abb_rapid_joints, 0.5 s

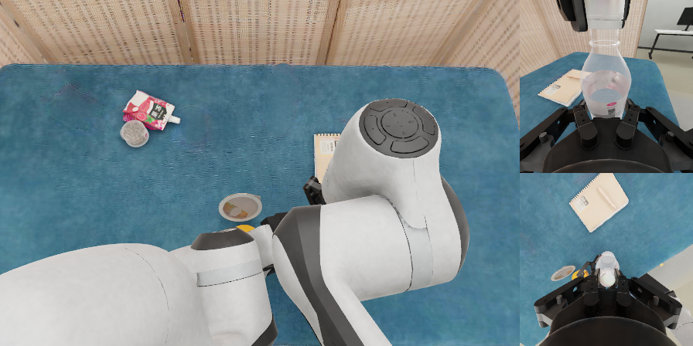R joints 16 -12 2 -140 0 128 4, 432 -112 234, 0 -1 -100, -52 -86 1, 30. L joints -16 15 -16 -143 -138 139 121, 422 -108 105, 38 -80 -47, -90 -43 0, 65. Camera 256 -5 858, 37 4 -93, 12 -99 0
T_ROB_R: MoveAbsJ [15.9,-12.1,2.2,-140.4,-0.2,128.0,4.1], vmax, fine, tool0;
T_ROB_R: g_MoveTo 29.9;
T_ROB_L: MoveAbsJ [-16.4,14.7,-15.7,-143.1,-137.8,138.7,121.2], vmax, fine, tool0;
T_ROB_L: g_MoveTo 64.9;

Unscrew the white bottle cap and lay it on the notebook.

T_ROB_R: MoveAbsJ [16.5,-14.5,1.6,-139.9,0.6,125.3,1.0], vmax, fine, tool0;
T_ROB_R: g_MoveTo 0.0;
T_ROB_L: MoveAbsJ [-16.4,14.8,-15.7,-143.1,-137.8,138.4,121.2], vmax, fine, tool0;
T_ROB_L: g_MoveTo 25.2;
